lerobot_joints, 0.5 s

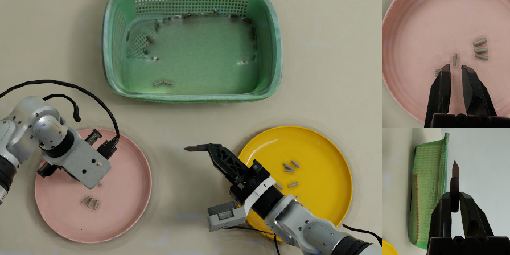R joints -44 -62 85 -10 -23 3 -31, 305 -28 100, 63 78 -5, 6 2 100, 11. L joints -60 59 -70 27 -14 -25 -81, 258 170 37, -23 -34 -91, -83 55 1, 14. Camera 81 -18 927, 30 3 -95, 11 -99 0
{"right_j1.pos": -44.2, "right_j2.pos": -62.4, "right_j3.pos": 85.1, "right_j4.pos": -9.5, "right_j5.pos": -23.4, "right_j6.pos": 3.1, "right_j7.pos": -31.2, "right_grip.pos": 13, "left_j1.pos": -59.7, "left_j2.pos": 58.9, "left_j3.pos": -70.4, "left_j4.pos": 27.1, "left_j5.pos": -13.8, "left_j6.pos": -25.4, "left_j7.pos": -81.4, "left_grip.pos": 17}

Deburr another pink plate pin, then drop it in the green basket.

{"right_j1.pos": -44.2, "right_j2.pos": -62.4, "right_j3.pos": 85.1, "right_j4.pos": -9.5, "right_j5.pos": -23.4, "right_j6.pos": 3.1, "right_j7.pos": -31.2, "right_grip.pos": 0, "left_j1.pos": -59.1, "left_j2.pos": 55.5, "left_j3.pos": -72.1, "left_j4.pos": 28.9, "left_j5.pos": -11.4, "left_j6.pos": -24.6, "left_j7.pos": -80.4, "left_grip.pos": 18}
